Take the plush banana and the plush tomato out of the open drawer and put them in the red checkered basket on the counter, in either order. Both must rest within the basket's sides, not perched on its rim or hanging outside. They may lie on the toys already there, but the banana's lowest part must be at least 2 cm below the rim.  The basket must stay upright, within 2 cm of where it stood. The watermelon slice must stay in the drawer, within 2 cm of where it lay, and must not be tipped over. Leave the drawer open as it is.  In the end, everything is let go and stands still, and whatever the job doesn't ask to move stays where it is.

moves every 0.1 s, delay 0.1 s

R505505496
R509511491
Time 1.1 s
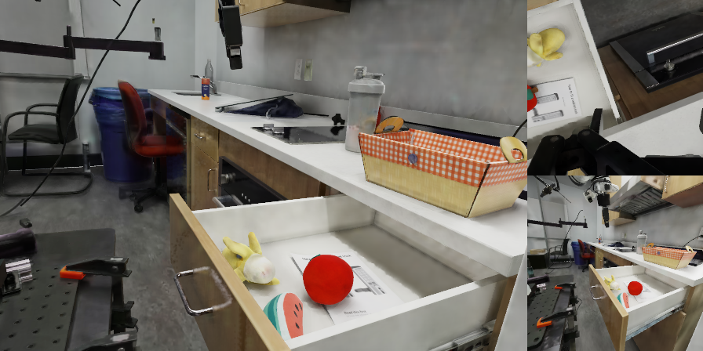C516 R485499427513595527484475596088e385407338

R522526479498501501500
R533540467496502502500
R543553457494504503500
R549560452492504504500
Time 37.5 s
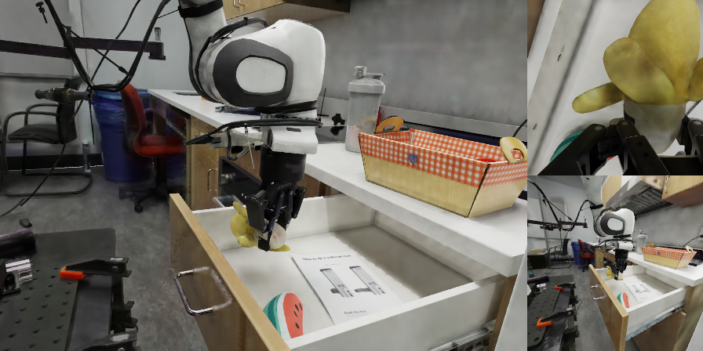C516 R506568389495600499565504576038e439416359

R546421516502499495490
R551427516501499495490
R559434518501499495490
R565439520501498494490
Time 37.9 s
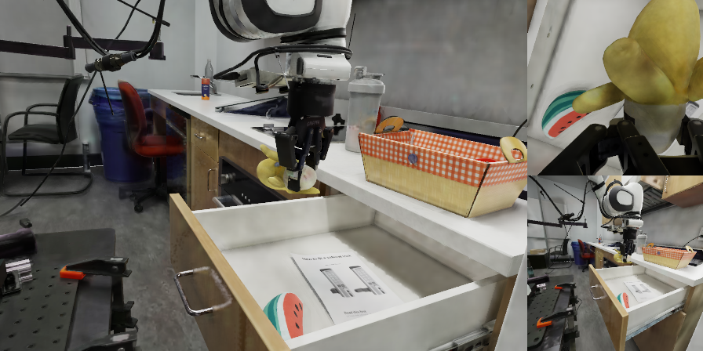C516 R518543394499600503565498576038e429411354

R571445522501498494490
R575450524501498495490
R581458526501498495490
R587466528500498495490
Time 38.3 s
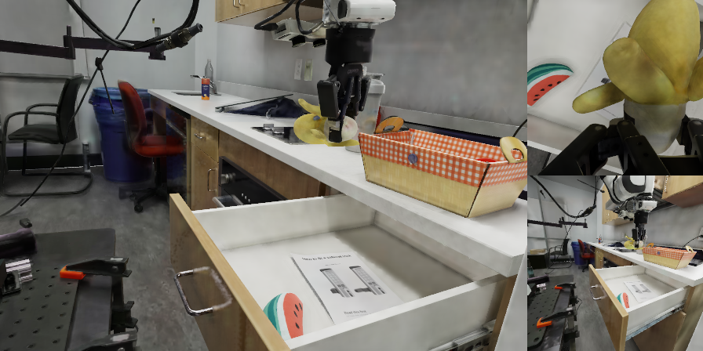C516 R535523400506600506565492576038e430411354

R593477530501498496490
R597484533501498496490
R597495534501499497490
R596503535501499497490
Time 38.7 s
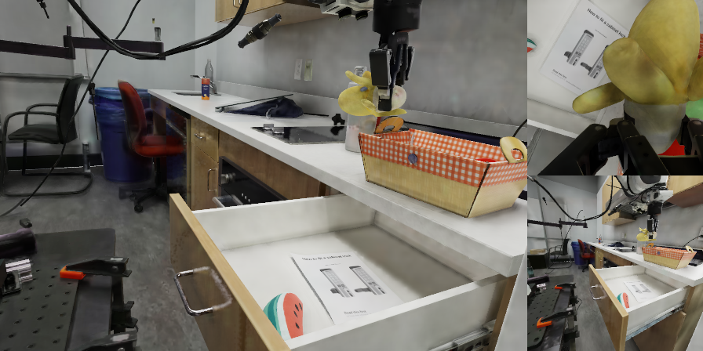C516 R556510407511599507563487576038e441417359

R586513532
R576520529
R559524522
R546524517
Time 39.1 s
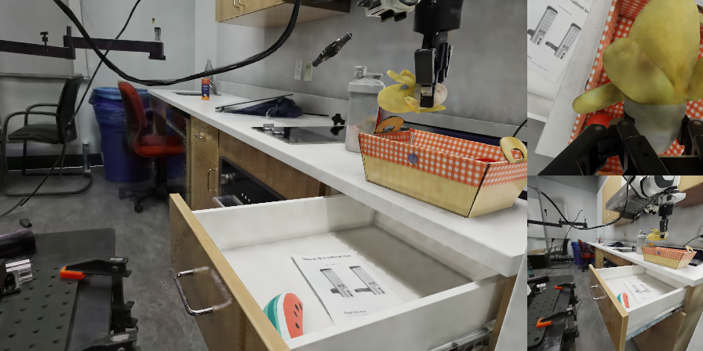C516 R576510414513599507563486576038e456430365

R532520511
R522515507
R516511505
R512510503
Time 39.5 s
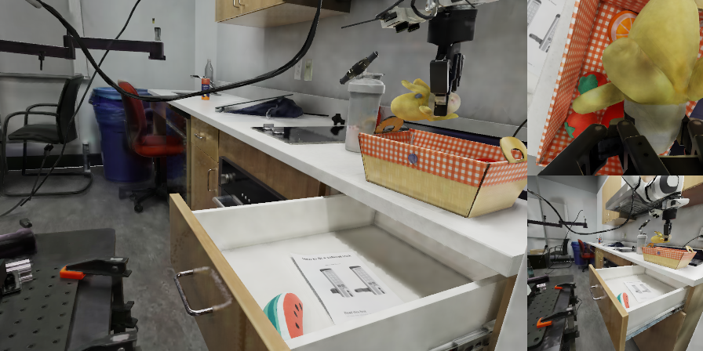C516 R583513417514599506563486577038e463439368

R510510503
R509512502
R508512502
R506509502
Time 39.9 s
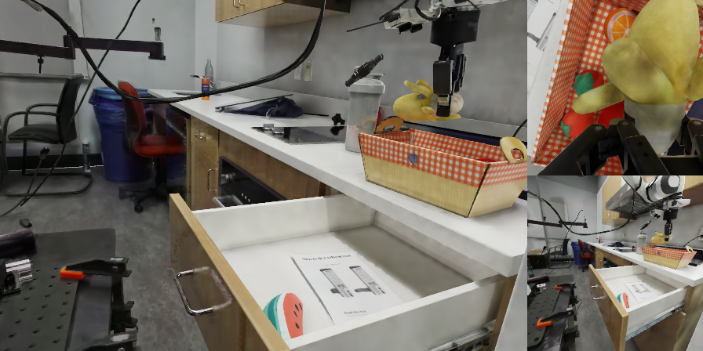C516 R585514417513599507563486577038e464441368

R504504502
R501499502
R499497501
R498497501
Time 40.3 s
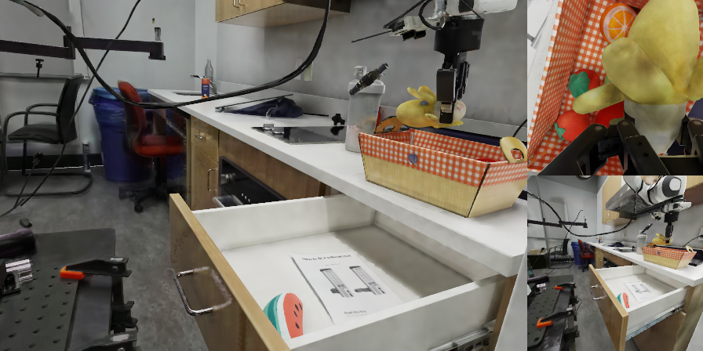C516 R587516417513599508562485577038e466444368

R497498500
R497499499
R497500498
R497500498
R498499498
R498499498
R498499498
R498499498
R498499499
R498500499
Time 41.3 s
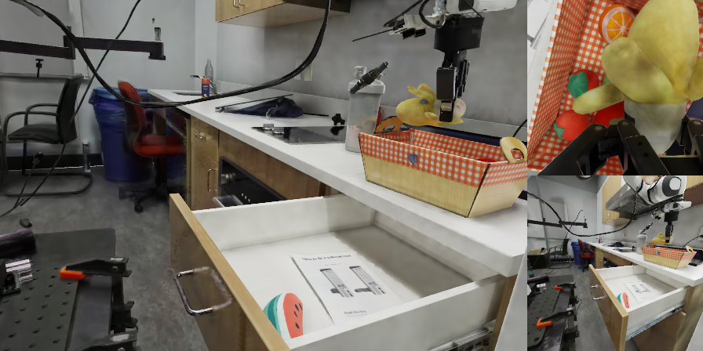C516 R587515417513599508562485577037e466443368

R498501499
R498501499
hold
hold
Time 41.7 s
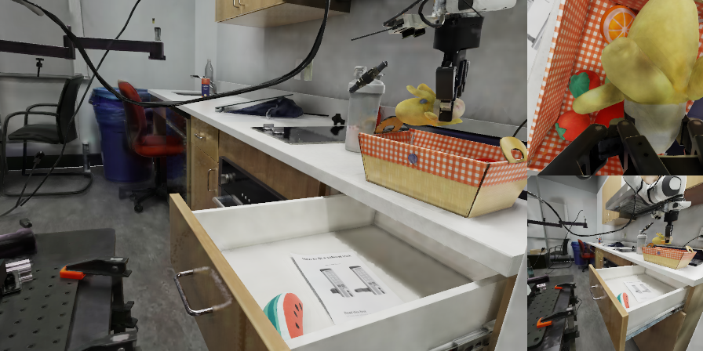C516 R586515417513599508562486577037e466443368

hold
hold
hold
hold
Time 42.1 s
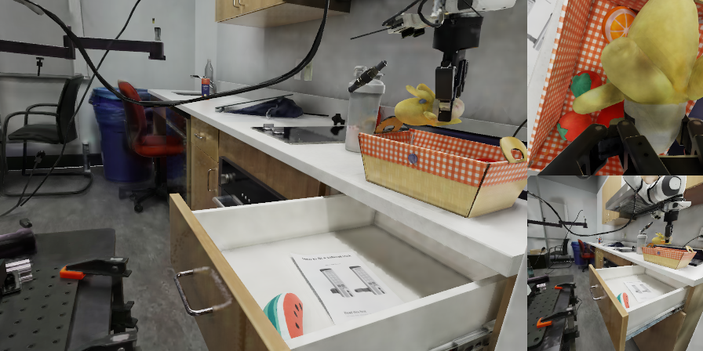C516 R586515417512599508563486577037e465443368

R503509501
R504518501
R505528502
R508533503
R509534504
R510528505
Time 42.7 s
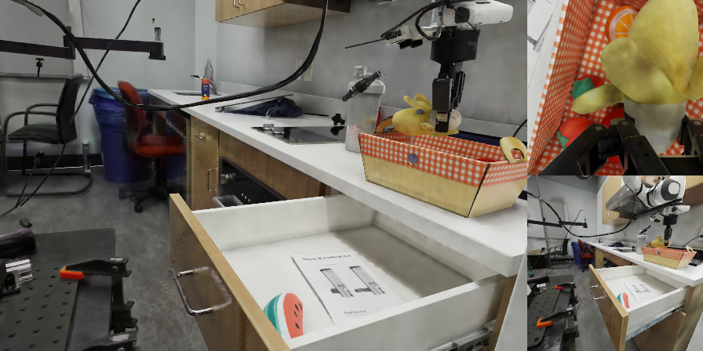C516 R585521417512599508563487577037e466443368

R510524505
R509519506
R509516506
R509515506
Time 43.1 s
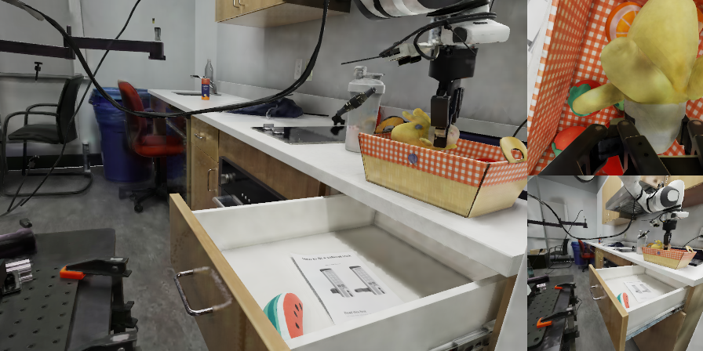C516 R586528417512599507563487577037e467446369

R508512506
R508512506
R508512506
R508513506
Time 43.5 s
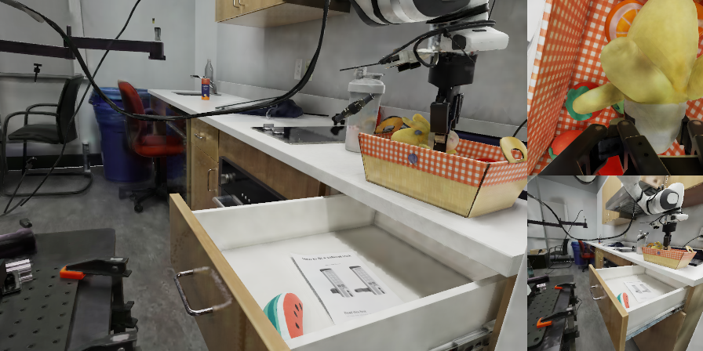C516 R586530417512599507563487577037e468447369

R508512506
R508510506
R507507506
R507506506
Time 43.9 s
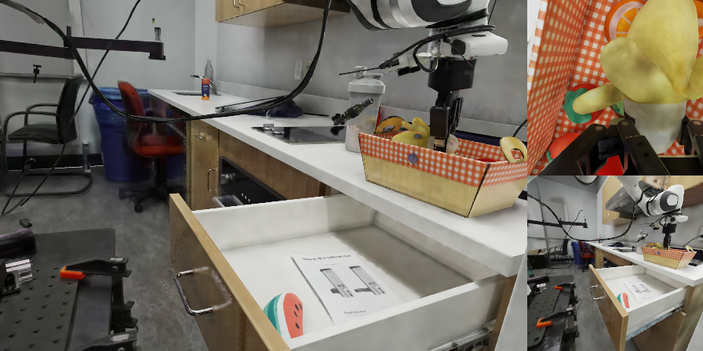C516 R587532417512599507563487577037e468448369

R507506506
R507506506501499498530
R507506505501499499530
R506505504501500499530
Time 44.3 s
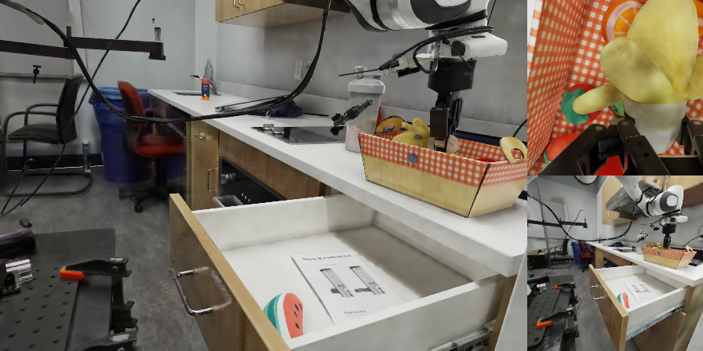C516 R587533417513599508563486577041e468448369

R505503503500500499522
R504500502500500499512
R502497501
R501496500
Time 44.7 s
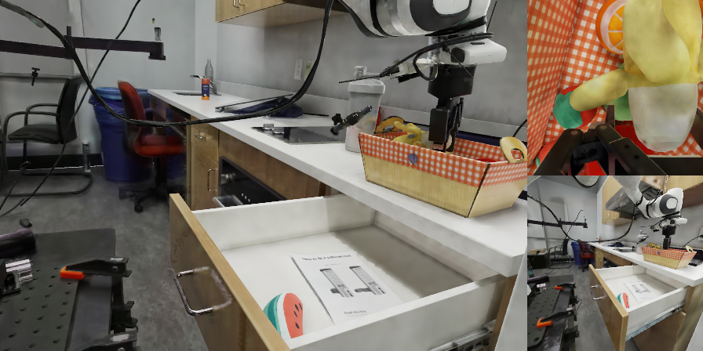C516 R588534418513599508562485577067e469450370

R500497499
R499499499
R498500498
R498500498
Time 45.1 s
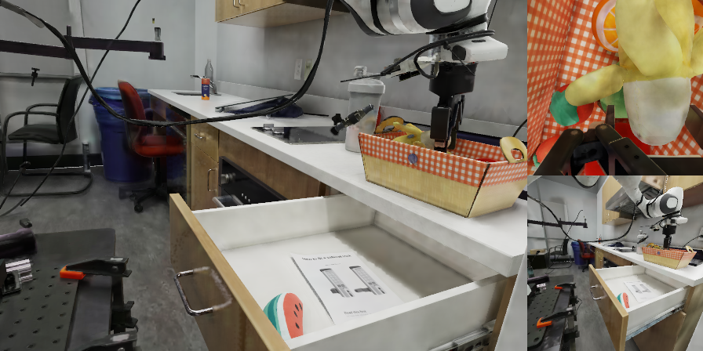C516 R589533419514599508562485577067e469450370

R498500498
R498500498
R498500498
R498500498
R498500498
R498500498
R498500498
hold
R498494498
R497488498
R496475498
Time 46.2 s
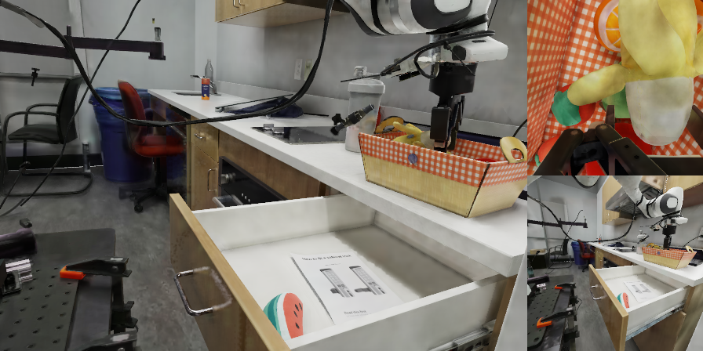C516 R589534418514599508562485577067e469449370

R494463497
R492452496
R491445495
R491449495
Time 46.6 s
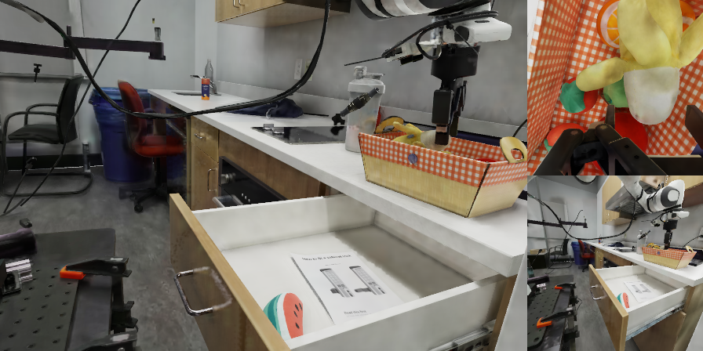C516 R588524418514599508562485577067e467446369

R492455496
R494469497
R497479498
R499489499
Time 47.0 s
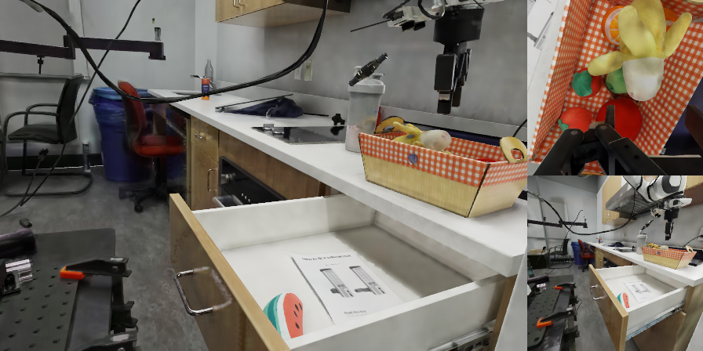C516 R585512417513599508562485577067e464441368

R500495499
R500497500
R500498500
R501497500
R501497500
R501497499
R501498499
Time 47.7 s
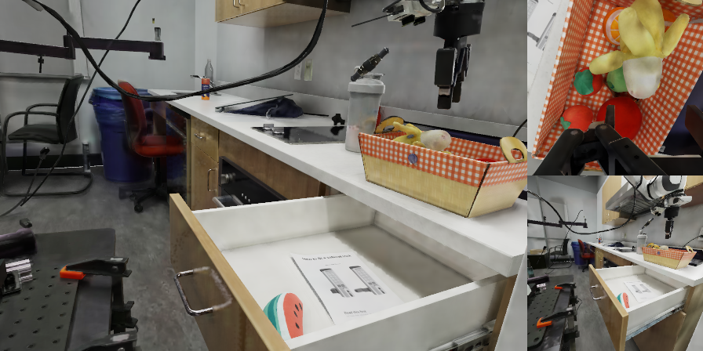C516 R585510417513599508562485577067e464441368

hold
hold
hold
hold
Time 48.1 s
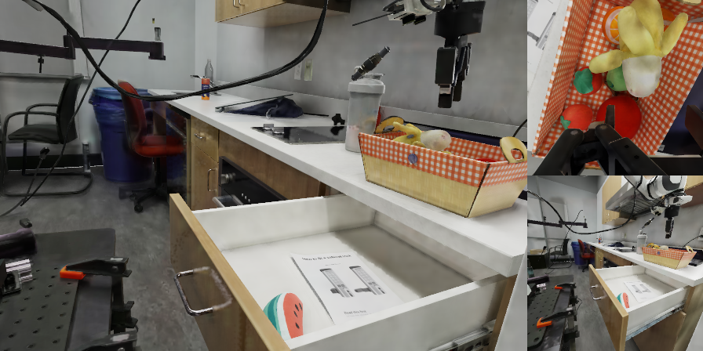C516 R585510416514599508562485577067e464441368

hold
hold
hold
hold
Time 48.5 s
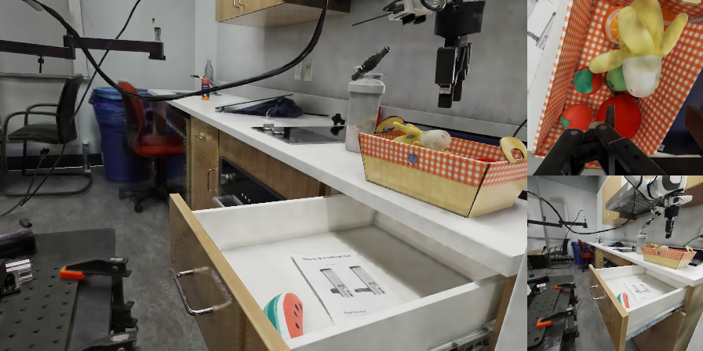C516 R585510416514599508562485577067e464441368

hold
hold
hold
hold
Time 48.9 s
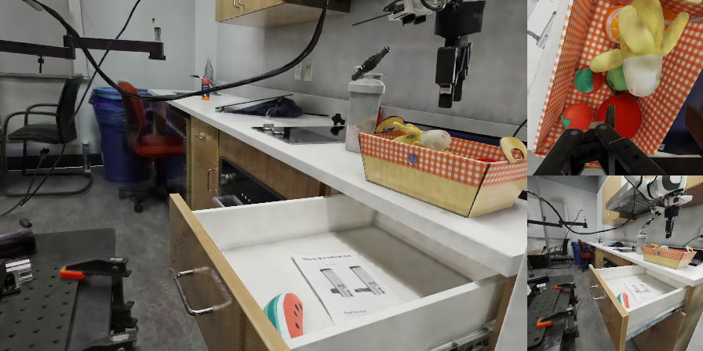C516 R585510416514599508562485577067e464441368

done
